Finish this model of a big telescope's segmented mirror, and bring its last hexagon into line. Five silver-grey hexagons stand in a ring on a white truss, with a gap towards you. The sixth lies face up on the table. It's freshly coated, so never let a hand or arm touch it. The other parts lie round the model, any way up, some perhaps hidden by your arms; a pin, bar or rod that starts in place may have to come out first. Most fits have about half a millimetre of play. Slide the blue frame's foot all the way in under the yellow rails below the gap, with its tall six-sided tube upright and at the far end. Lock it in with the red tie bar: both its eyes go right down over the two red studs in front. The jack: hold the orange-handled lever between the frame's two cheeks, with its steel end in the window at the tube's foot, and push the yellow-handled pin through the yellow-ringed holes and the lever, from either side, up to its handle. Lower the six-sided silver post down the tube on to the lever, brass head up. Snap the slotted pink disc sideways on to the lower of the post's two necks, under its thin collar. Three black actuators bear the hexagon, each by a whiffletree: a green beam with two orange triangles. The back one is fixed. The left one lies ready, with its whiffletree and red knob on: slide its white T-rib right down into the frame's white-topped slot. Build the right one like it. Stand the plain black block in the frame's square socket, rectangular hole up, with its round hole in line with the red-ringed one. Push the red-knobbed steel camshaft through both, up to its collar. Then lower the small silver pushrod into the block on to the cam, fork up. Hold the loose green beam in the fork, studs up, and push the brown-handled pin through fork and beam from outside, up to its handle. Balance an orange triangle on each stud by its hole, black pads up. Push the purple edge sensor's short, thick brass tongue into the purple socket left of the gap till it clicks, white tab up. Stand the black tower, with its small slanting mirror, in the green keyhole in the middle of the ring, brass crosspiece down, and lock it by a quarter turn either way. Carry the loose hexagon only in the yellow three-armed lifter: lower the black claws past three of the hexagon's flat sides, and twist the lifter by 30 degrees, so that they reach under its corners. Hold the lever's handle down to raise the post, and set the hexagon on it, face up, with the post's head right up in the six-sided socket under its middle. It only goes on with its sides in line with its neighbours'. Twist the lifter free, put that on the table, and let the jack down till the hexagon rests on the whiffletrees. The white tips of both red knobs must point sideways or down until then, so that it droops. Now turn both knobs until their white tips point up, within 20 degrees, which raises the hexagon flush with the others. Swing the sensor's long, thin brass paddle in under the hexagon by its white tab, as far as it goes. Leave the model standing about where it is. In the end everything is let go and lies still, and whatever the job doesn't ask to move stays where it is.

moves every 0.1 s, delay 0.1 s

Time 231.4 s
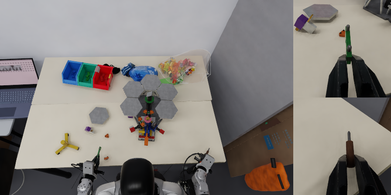C562 R587766305545547576585503447009e566726230 L439758302518532593598494484006e432724219

R482489514504486499492 L527472511503499489495
R487492509503490499492 L519481507502499492495
R484490512503487499492 L514492507496497491495
R478487516504483499492 L510500508492493490495
R471484519504479498492 L508512509486490490495
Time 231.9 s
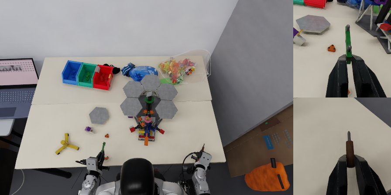C562 R580762310530543585593505464009e568724231 L447750306518528594598483486006e430724221

R470484518504478498492 L504524508482489491495e484509524
R470485517504478498492 L512526513479492493495e478514539
R471486516503479498492 L521522519479495494495
R479489511503486498492 L520516513484498495495
R481491509502487498492 L522506508490502497495
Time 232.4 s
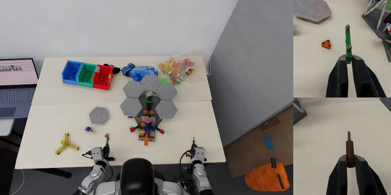C562 R568757317503539592600503495009e571721235 L452754315512544589596471501006e422730236

R482492508502487498492 L524497508495505498495
R480491510502485498492 L531486514499509499495
R487494507502490498492 L522492507498506499495
R487495506501491498492 L522491505500507499495
R485495506501490498492 L524484506503508499495
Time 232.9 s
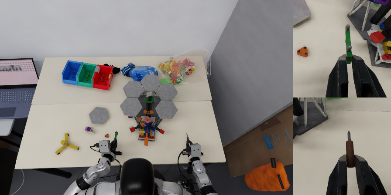C562 R561753320487537592599500514009e572720238 L462751320520547586595469495006e420735251

R481493508501486497492 L530475510507511499495
R486495506501490498492 L521485504503508499495
R487497505500490498492e502502507 L521486502503508499495
R484496506500489498492e502502508 L524480502506509499495
R482496507500486497492 L530473503509511499495
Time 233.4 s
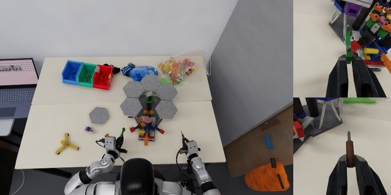C562 R554751323473536589595497530009e574719242 L472741323532539587593468480006e421736262

R481496507499485496492 L530475500508512499495
R480496507499485495492 L531475498508513500495
R481496507500487496492 L527478497508512500495
R481496507499486496492 L530480501506512501495
R479496508499484495492 L532482506505512501495
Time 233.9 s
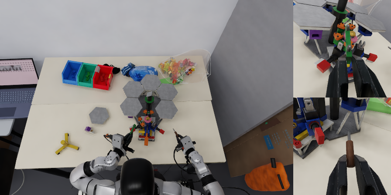C562 R544747327456538581586491551009e575717249 L486729324548525584586472458006e425735275

R484498506499487495492 L526487508503509501495
R486500505498489496492 L524501516498505505495
R486500506498489495492 L526506523495504507495
R483497508498488494492 L530509529494504509495
R490501504498492496492 L518510521495501507495
